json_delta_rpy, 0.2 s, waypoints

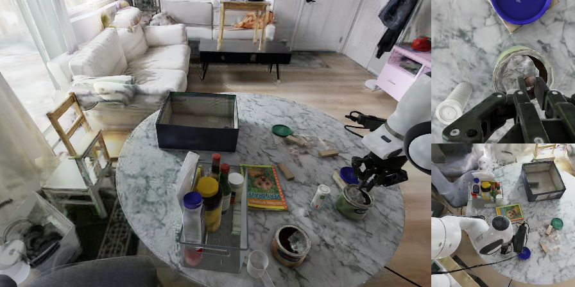R 425 -175 109, 5 -9 -99, -90 -44 0, 18. Camera 369 454 597, 59 -51 -63, -63 -78 5

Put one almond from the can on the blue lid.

{"arm": {"position": {"x": -2.5, "y": 2.2, "z": 10.3}, "rotation": {"roll": 0.1, "pitch": 0.0, "yaw": -0.2}, "grip": 0.00}}
